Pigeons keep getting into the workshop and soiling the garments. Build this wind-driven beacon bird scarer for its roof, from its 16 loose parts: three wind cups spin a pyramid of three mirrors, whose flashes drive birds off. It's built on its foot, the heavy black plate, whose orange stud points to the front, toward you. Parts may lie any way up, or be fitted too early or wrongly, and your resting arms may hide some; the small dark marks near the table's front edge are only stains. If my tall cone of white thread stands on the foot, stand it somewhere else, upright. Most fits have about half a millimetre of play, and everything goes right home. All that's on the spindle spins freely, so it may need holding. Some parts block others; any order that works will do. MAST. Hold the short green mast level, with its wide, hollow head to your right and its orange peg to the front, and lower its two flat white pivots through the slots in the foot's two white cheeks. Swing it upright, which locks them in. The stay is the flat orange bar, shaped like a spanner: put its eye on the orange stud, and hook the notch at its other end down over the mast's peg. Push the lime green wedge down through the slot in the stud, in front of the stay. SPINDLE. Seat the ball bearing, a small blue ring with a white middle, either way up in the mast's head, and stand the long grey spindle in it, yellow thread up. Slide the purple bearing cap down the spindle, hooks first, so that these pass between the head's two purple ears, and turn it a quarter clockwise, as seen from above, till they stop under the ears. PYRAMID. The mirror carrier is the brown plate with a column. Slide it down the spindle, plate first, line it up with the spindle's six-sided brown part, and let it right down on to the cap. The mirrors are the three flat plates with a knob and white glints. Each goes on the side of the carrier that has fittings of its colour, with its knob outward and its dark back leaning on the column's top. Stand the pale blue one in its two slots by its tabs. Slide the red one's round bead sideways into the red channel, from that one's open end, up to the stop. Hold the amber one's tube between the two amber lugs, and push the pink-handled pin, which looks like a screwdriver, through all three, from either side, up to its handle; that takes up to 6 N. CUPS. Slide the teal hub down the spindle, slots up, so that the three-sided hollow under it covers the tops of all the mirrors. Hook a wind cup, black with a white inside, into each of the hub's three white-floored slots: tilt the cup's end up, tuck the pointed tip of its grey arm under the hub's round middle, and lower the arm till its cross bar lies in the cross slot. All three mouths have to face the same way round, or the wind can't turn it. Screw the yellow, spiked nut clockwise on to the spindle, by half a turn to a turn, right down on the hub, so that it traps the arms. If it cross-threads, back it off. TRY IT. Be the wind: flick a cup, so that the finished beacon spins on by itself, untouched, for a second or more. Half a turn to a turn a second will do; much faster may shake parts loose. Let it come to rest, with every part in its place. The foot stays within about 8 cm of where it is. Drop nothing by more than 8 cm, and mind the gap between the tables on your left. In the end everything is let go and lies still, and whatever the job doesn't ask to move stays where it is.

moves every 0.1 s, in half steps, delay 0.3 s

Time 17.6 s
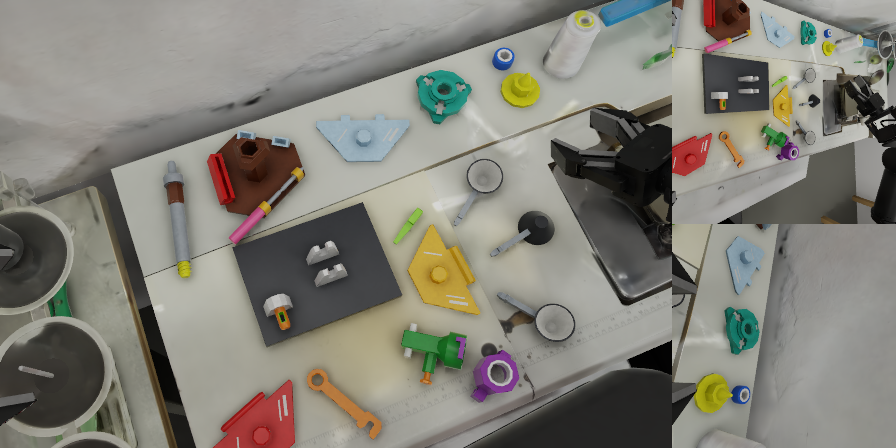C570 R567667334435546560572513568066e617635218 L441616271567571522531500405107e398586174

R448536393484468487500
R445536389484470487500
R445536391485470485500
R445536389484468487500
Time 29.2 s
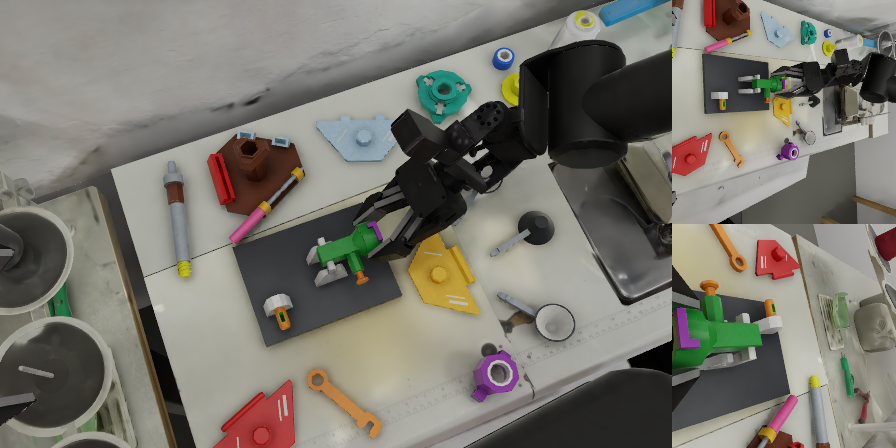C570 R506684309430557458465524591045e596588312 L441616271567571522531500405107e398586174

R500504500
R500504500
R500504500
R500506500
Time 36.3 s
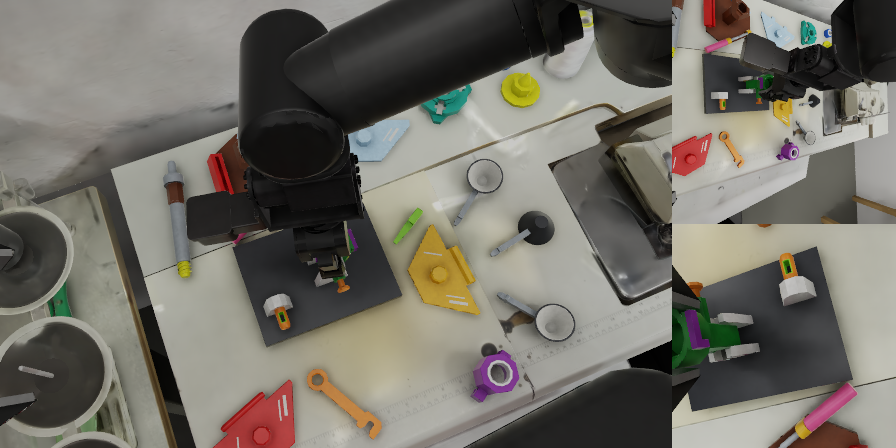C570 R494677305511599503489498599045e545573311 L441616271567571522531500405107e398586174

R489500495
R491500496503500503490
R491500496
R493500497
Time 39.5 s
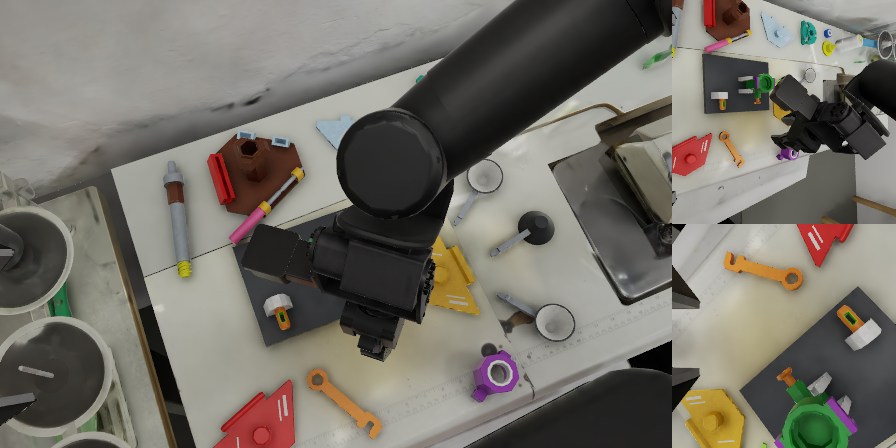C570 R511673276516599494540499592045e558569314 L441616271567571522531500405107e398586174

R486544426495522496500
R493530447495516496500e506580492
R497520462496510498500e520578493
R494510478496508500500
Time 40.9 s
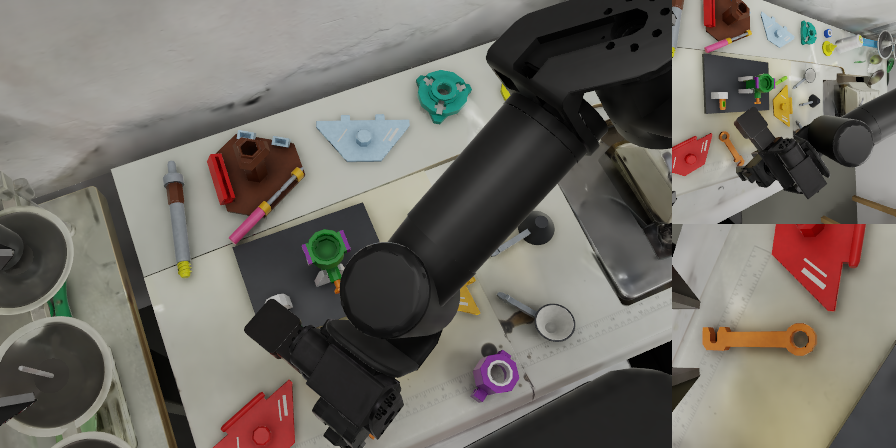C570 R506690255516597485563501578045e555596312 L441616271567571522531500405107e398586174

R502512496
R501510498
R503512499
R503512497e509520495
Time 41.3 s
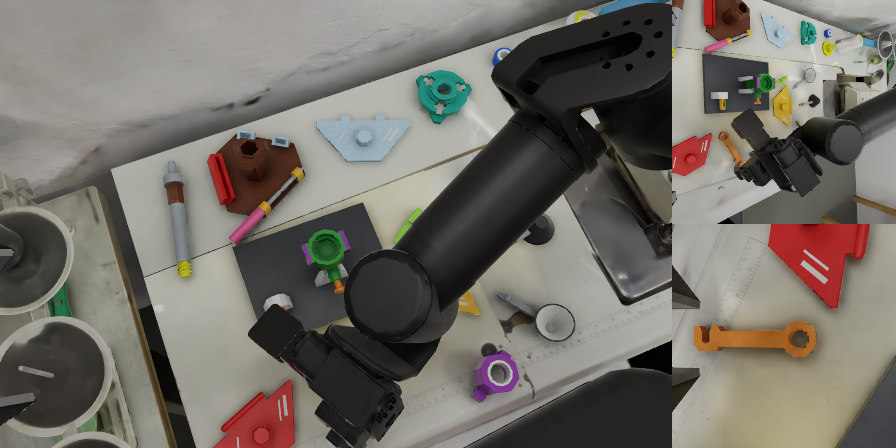C570 R507693254516597485563501577045e557601311 L441616271567571522531500405107e398586174

R503510497e511520496
R502510496
R500508500
R501508498
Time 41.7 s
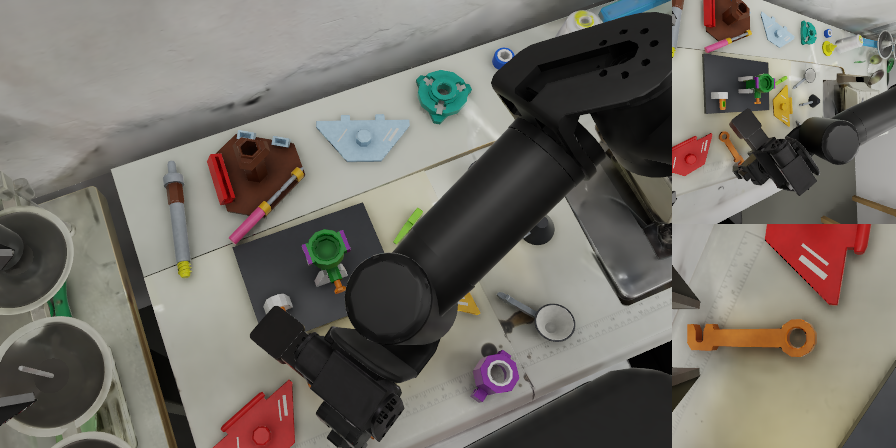C570 R507695254517597485563501578045e558603311 L441616271567571522531500405107e398586174

R501508498502498501500
R501506498
R502506496
R503506499e510512498
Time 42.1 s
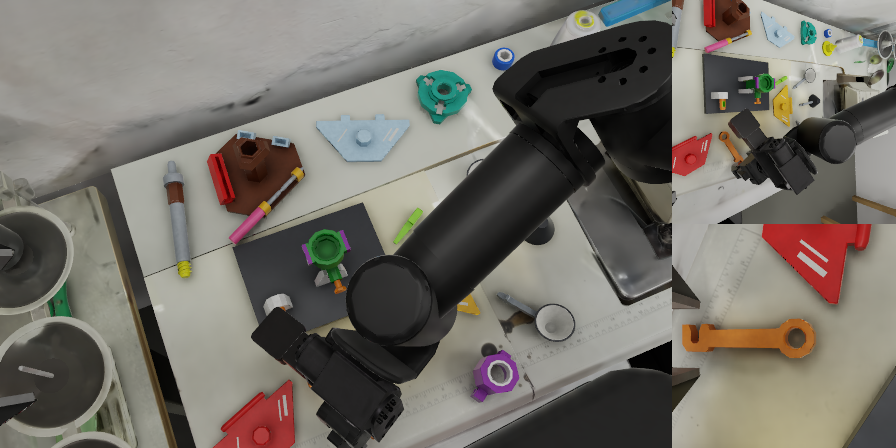C570 R507697254516598486563501578045e558605310 L441616271567571522531500405107e398586174

R503506499e510514498
R501506498
R500504500
R500504500
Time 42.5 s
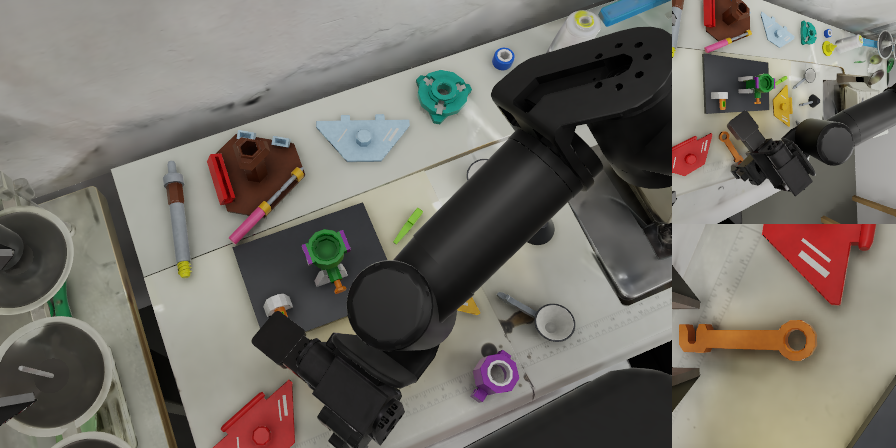C570 R507698254516598486562501578045e558606310 L441616271567571522531500405107e398586174

R501506498
R501506498
R503506499
R503506499
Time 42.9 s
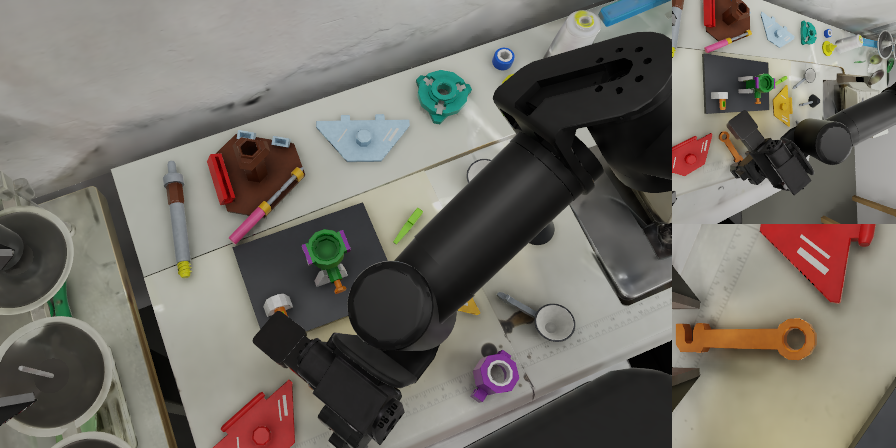C570 R507699254516598486563501578045e559607309 L441616271567571522531500405107e398586174

R502504496499500502460
R501502498499500502460
R503500499498500499467
R503500499498500499478
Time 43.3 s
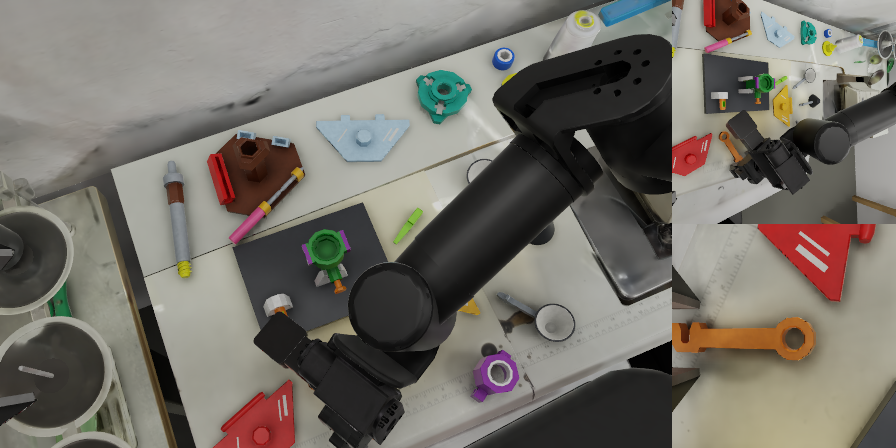C570 R507699254516598486563501578033e559607309 L441616271567571522531500405107e398586174

R501500498500500500478
R500500500500500500478
hold
hold
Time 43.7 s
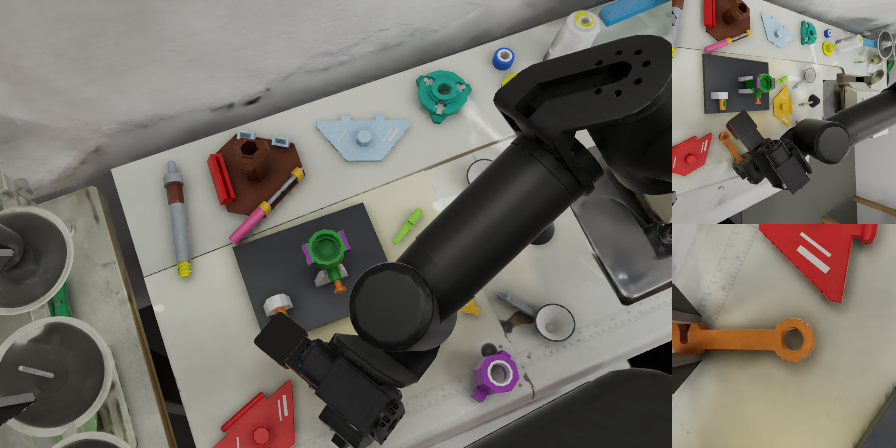C570 R507699254516598485563502578023e559607309 L441616271567571522531500405107e398586174

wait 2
R500482500
R500462500
R495444507504494502490
R492438514506490502490
R488444534511470505490
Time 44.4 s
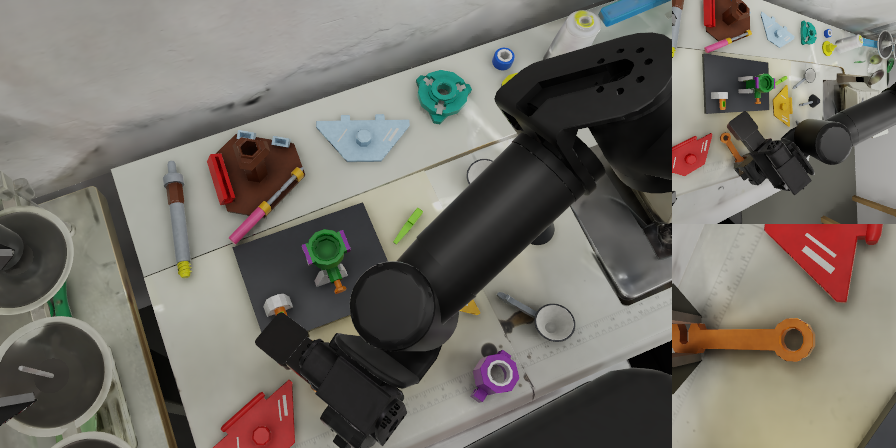C570 R508695254517598486562501578023e559605310 L441616271567571522531500405107e398586174

R483454554518454508490
R476458566525444508490
R474460570525440508490e452422501
R475462572525440508490e459424500
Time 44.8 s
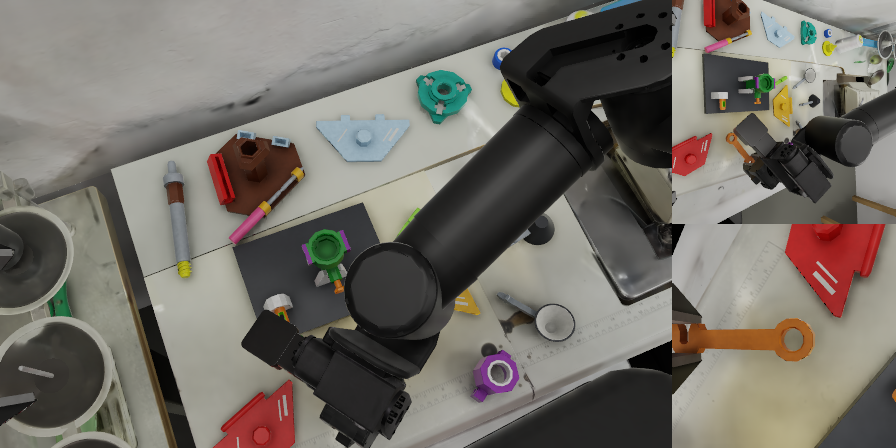C570 R507686259516599495545497589023e556597312 L441616271567571522531500405107e398586174

R479462574527442507490
R479462569525442507490
R479458565524440506490
R476452561524440506490
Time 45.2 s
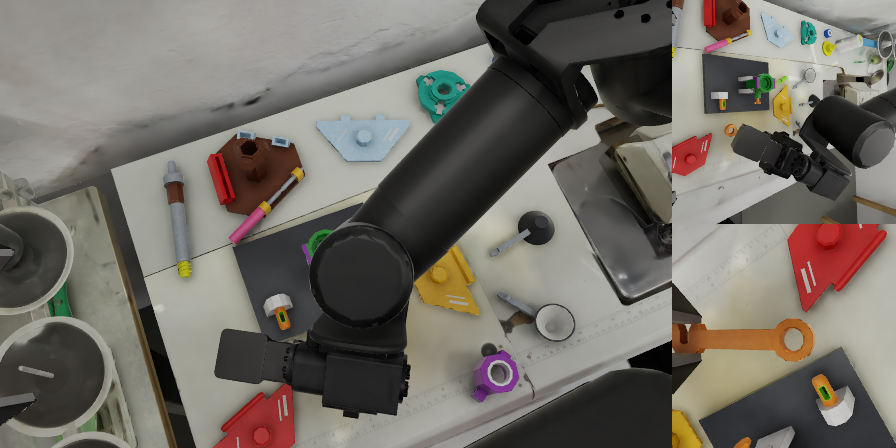C570 R503677275506598521498479598023e549582312 L441616271567571522531500405107e398586174

R476450555524440506490e508476501
R475444552524438506490e515482505
R478444547522440505490
R476438544522440505490
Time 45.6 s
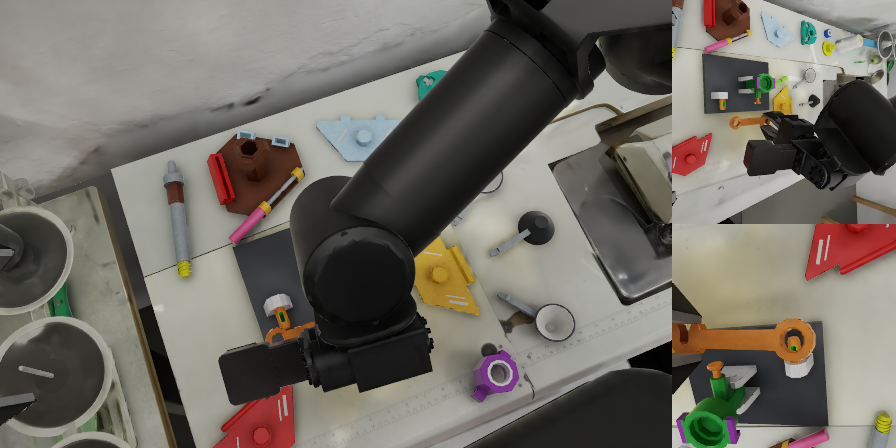C570 R499668288490592537457462582023e549575312 L441616271567571522531500405107e398586174

R477434542522440505490
R480438537520440504490e552402496
R485440535518436503490e559334475
R497448542518438499490e564330462
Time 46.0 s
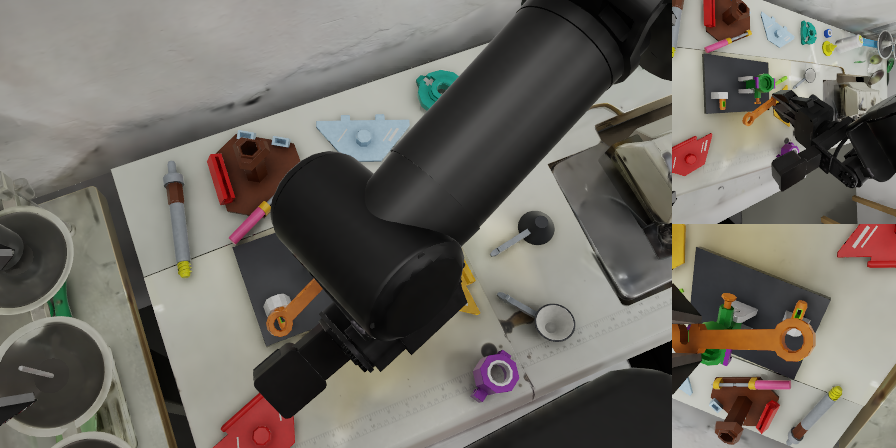C570 R495658297473586543431451554023e555568313 L441616271567571522531500405107e398586174

R511462540515444496490e569362456
R520476530511464496490e550412465
R516486524506482496490
R505494509503490499490
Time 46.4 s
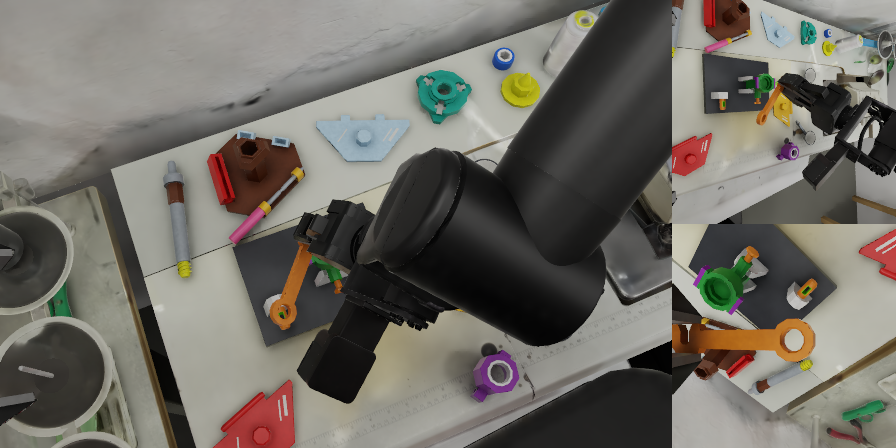C570 R490650302454582534418446518023e564550310 L441616271567571522531500405107e398586174

R501496507
hold
hold
hold
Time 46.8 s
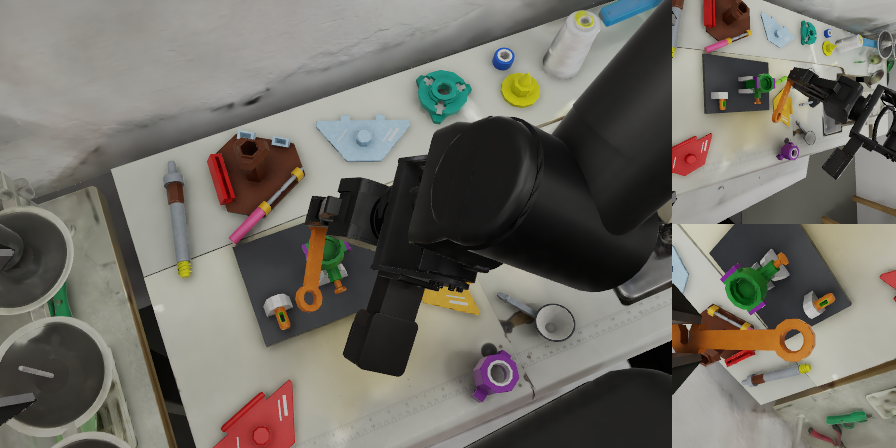C570 R493648305452582533416447510023e569540306 L441616271567571522531500405107e398586174

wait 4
L515500506483492495460
L529500515466484492460
L545524528453478493460
L560550537445472491460
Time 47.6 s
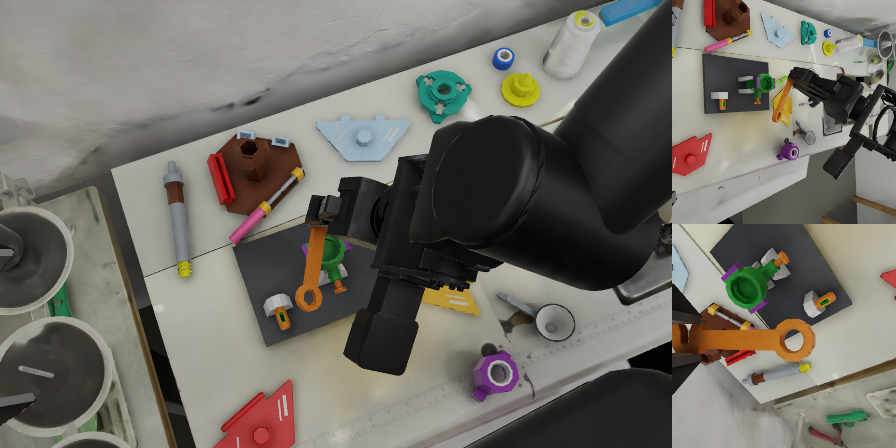C570 R492648305452581533416447509023e570540306 L444616272569570520535492407091e398575180

L567564536439474489462
L569562536442474488474
L572560540442474488488
L572558540442474488500
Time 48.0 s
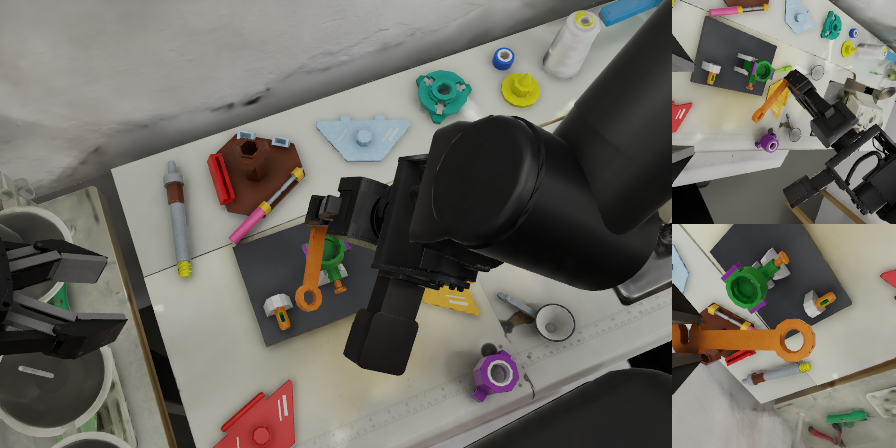C570 R492648305452581533416447509023e570540306 L457624280573568507550455426037e401553201

L571558542444474489500
L571558542445472487500
L560550537452476490500
L548544530460482491500
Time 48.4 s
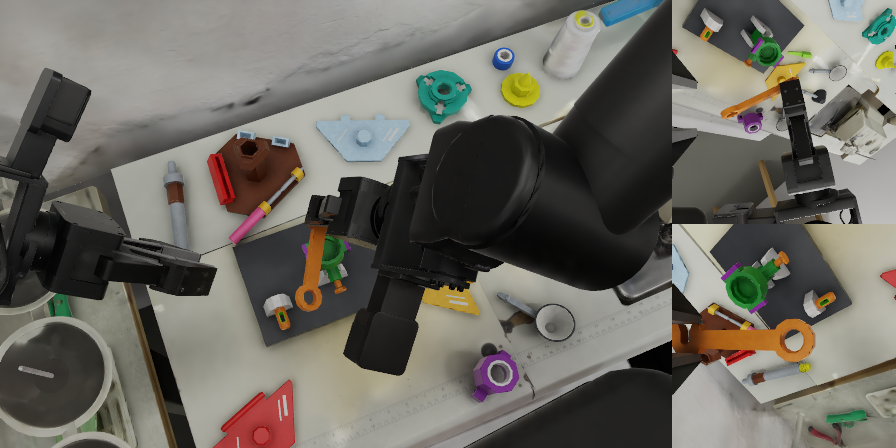C570 R492648305452581533416447509023e570540306 L472634288579561495555425463031e409550228

L534530523474488495500
L522522514484492497500
L509510508492496499500
L502506501
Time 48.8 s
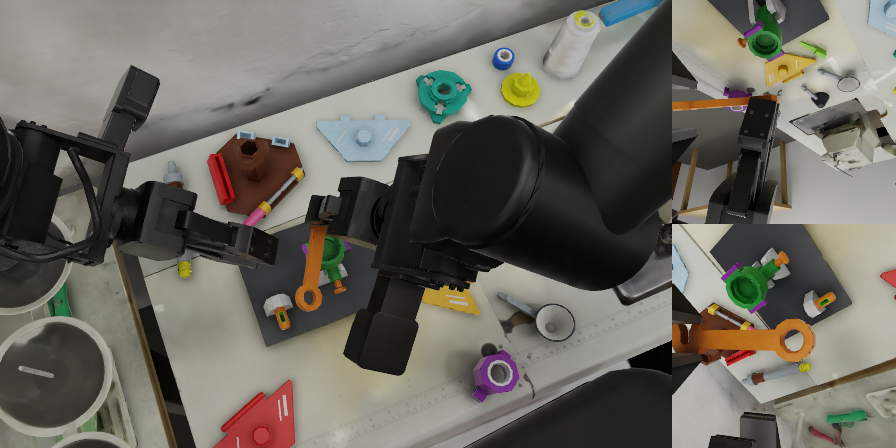C570 R492648305452581533416447509023e570540306 L481641294583554490554416490031e416554243

hold
hold
hold
L507506499
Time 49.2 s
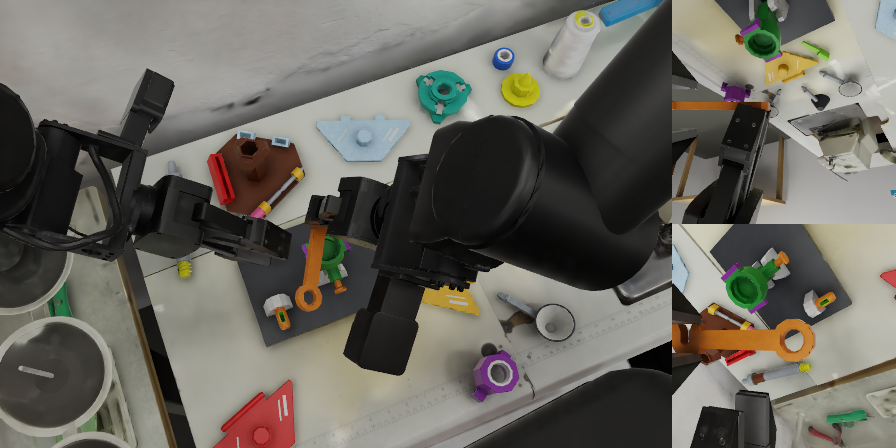C570 R492648305452581533416447509023e570540306 L482642294584554490553416492031e418556246

L514512497
L519514495
L519510497
L516508498
L514508497
L512506497
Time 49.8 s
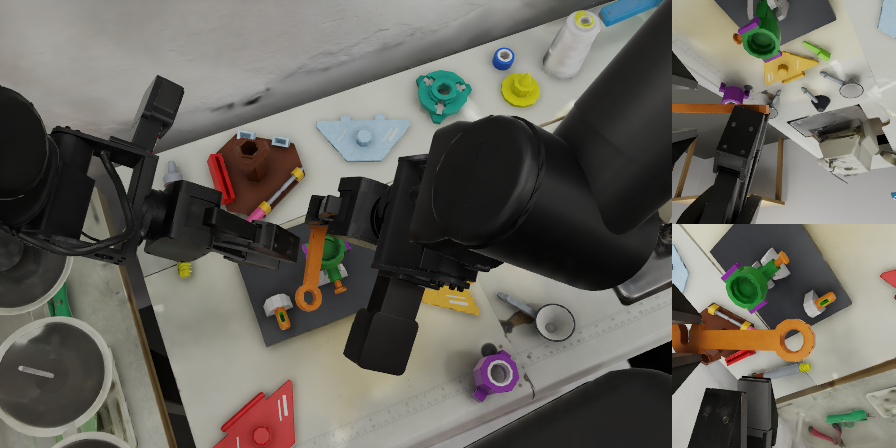C570 R492648305452581533416447509023e570540306 L485645294584554490554416493031e419557247

L512506498
L512506498
L512506498
L510504498
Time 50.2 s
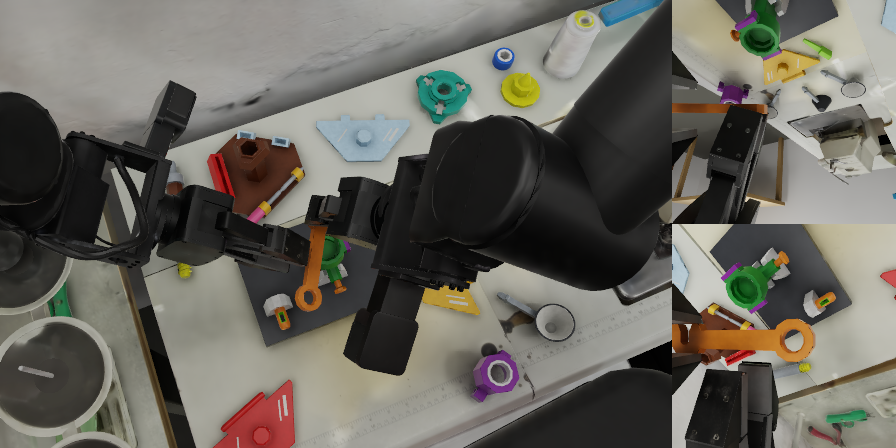C570 R492648305452581533416447509023e570540306 L487646294584554490554416493031e419558248

L510504498
L509504500
L509504500
L507504499
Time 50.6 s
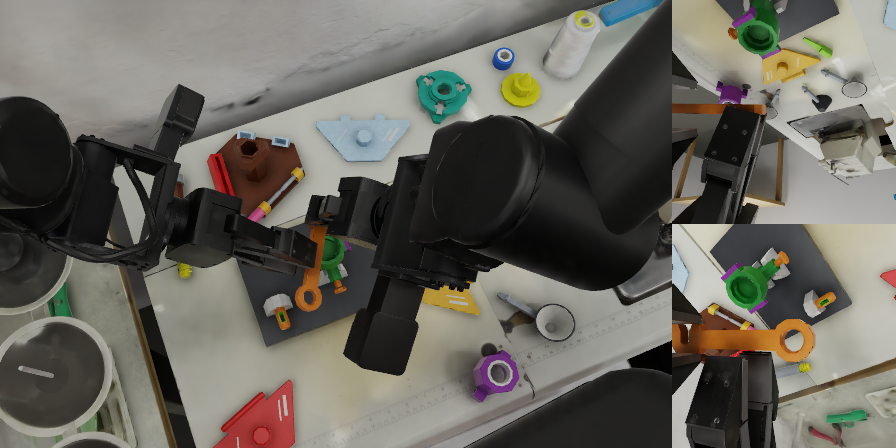C570 R492648305452581533416447509023e570540306 L489647293584554490554416493031e419559249

L507502499
L504500500
L504502500
L506502501
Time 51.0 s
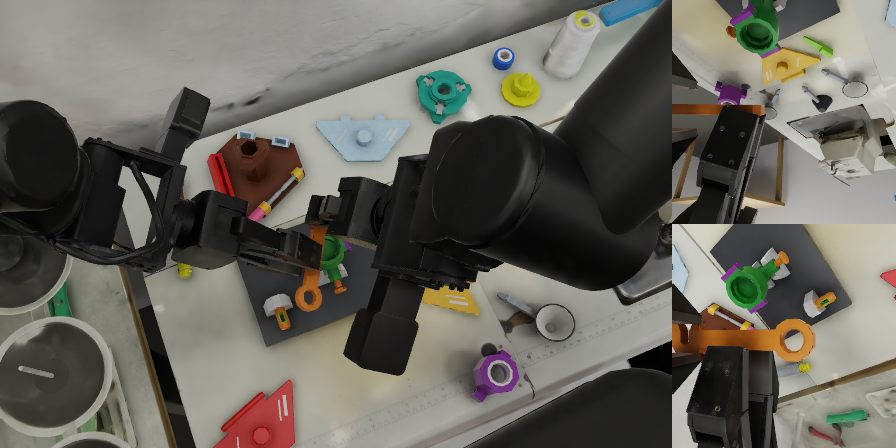C570 R492648305452581533416447509023e570540306 L490648293584554490554416493031e420559249

L507502499
L507502499
L507502499
L507502499
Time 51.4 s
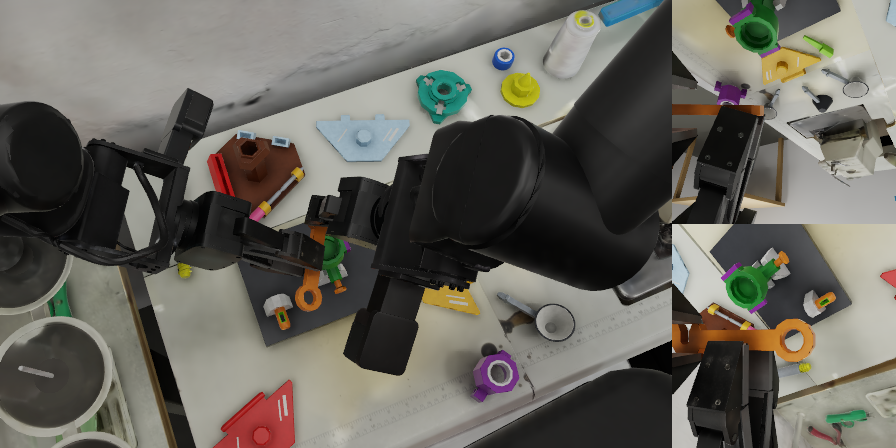C570 R492648305452581533416447509023e570540306 L490649293584554490554416493031e420560249

L507502499
L506502501
L506502501
L504502500
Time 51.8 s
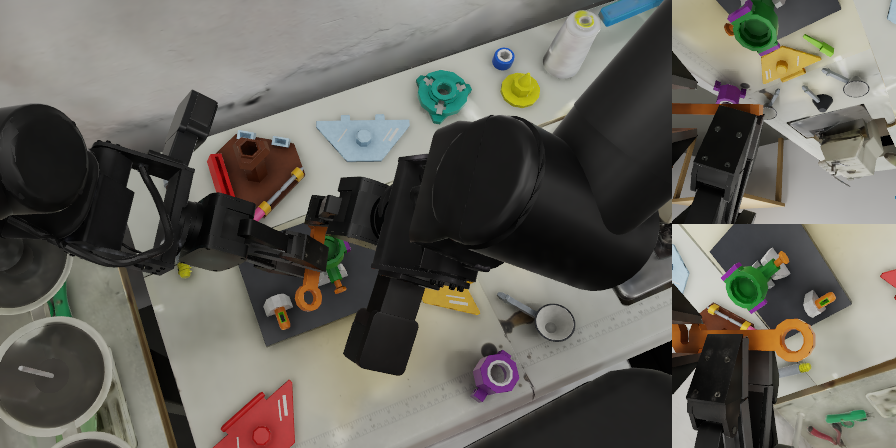C570 R492648305452581533416447509023e570540306 L491649293584554490553416493031e420560250

L503502499502500501469
L503500499502500501469
L502498501500500500481
L501498503500500500492
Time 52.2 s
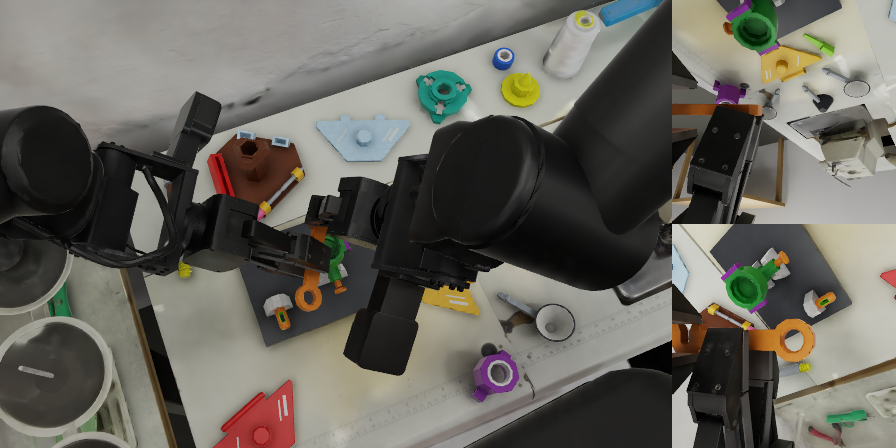C570 R492648305452581533416447509023e570540306 L492650293583554490554416492014e420560250

L501498503500500500492
L499498502500500500492
hold
hold
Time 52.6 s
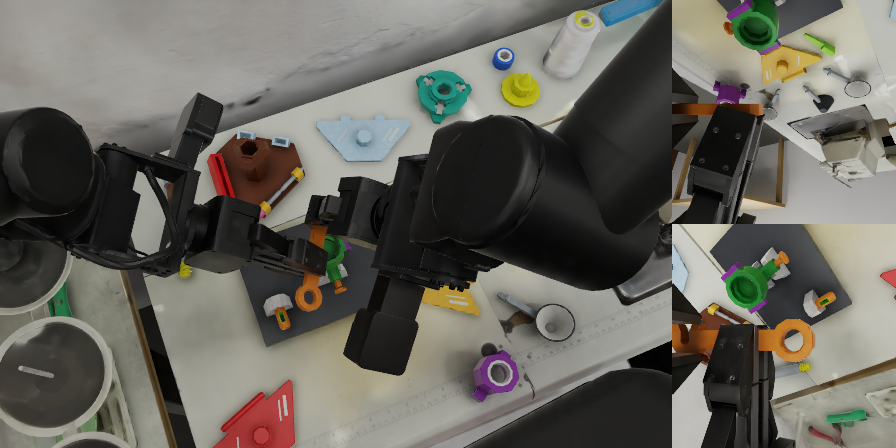C570 R492648305452581533416447509023e570540306 L492650292583554490554416492008e420560250

hold
hold
R500500500498500499514
R500500500498500499514
R500502500500500500512
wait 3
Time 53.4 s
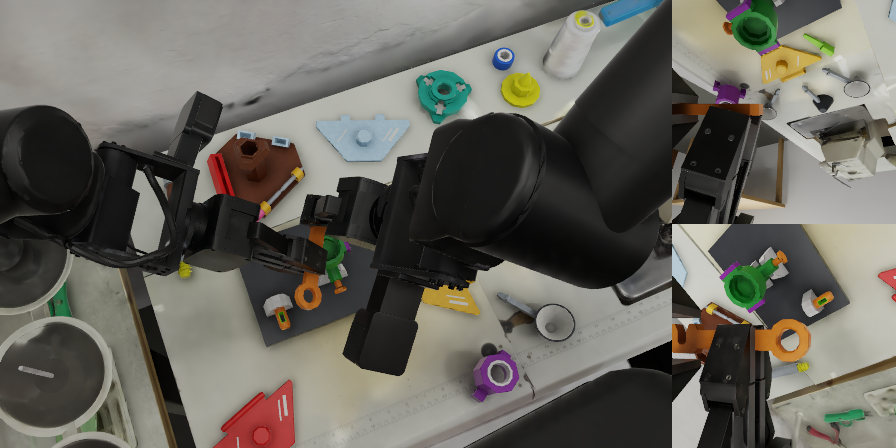C570 R492648305452581533416446509035e570540306 L492649293583554490554416492008e420560250

hold
R512484492
R521468487
R527450483499502502500
R532442481
R558460501480512507500
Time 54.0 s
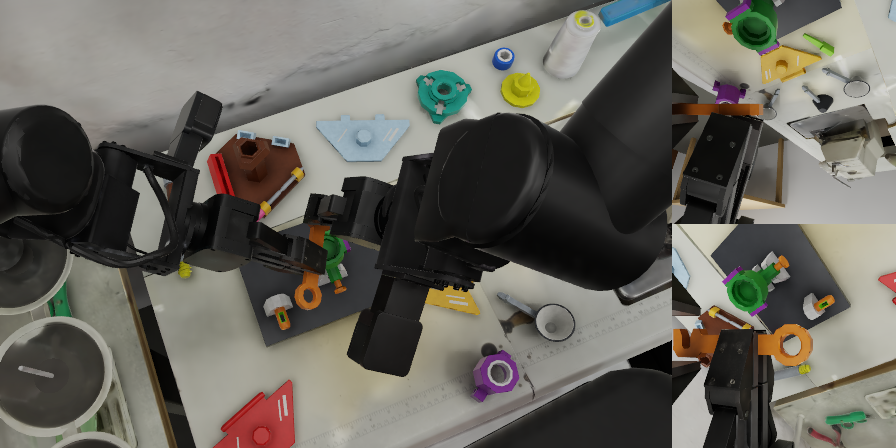C570 R495646304453582532416447510035e574538304 L492649293583554490554416492008e420560250

R584482521460524511500
R604494543451536512500
R605496545451538514500e678562431
R604498547450538515500e657578420
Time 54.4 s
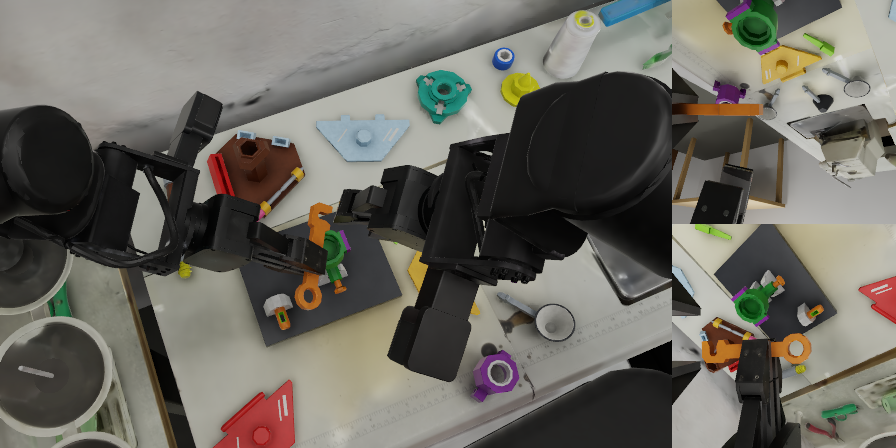C570 R509639303453586520420449530035e600539296 L492649293583554490554416492008e420560250

R604498547451538514500
R602496551451538514500
R600492550452536516500
R604496552452536514500
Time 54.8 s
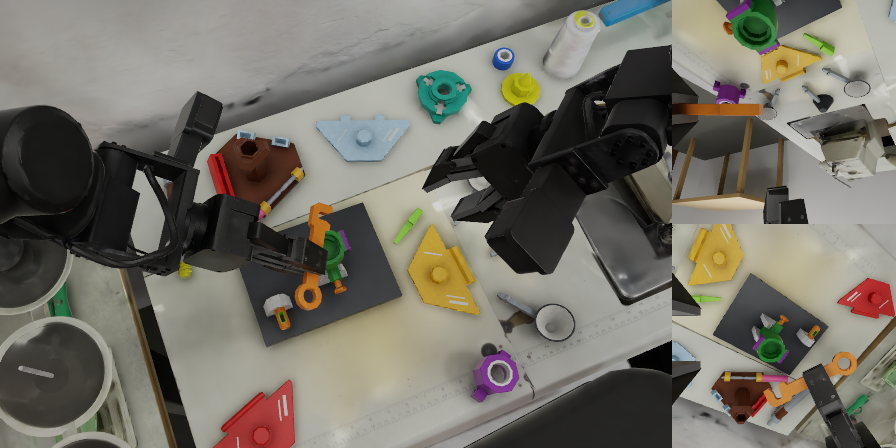C570 R529640309449586501433460563035e626548285 L492649293583554490554416492008e420560250

R611500550450536509500
R597502544457532508500
R580504537467526505500
R553504523479518504500
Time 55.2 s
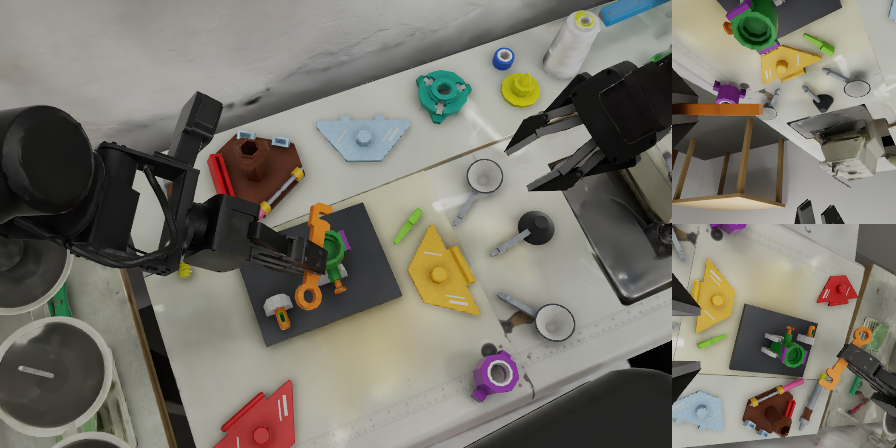C570 R552638318438576482457487590035e635553275 L492649293583554490554416492008e420560250

R534502517486512503500
R517500507493504501500
R505502504
hold
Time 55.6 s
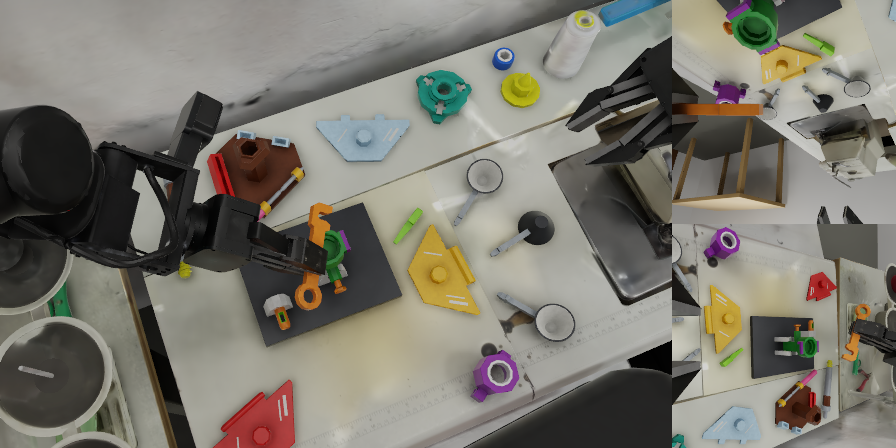C570 R562639322434571478468500595035e636554274 L492649293583554490554416492008e420560250

hold
L523514501517508505492
L546526505533518510492
L562534498542526514492
L563544497549528517492
